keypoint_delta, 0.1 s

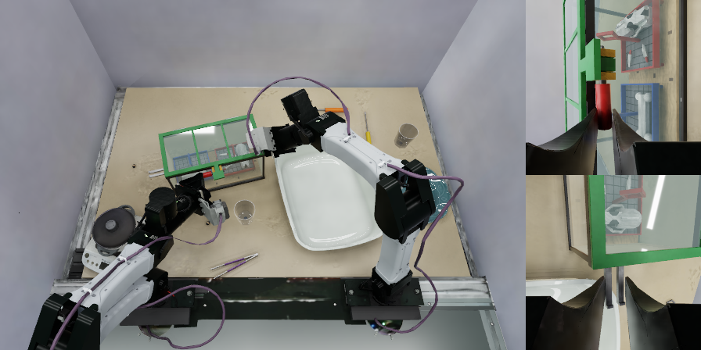R 19 823 533, -68 71 17, -23 -43 87, 20. L -170 835 437, 54 28 79, 11 91 -40, 15. Camera 976, 0 88 47, 100 0 0

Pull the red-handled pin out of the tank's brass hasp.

R500500500495491517505509483 L487500493499490504503516493
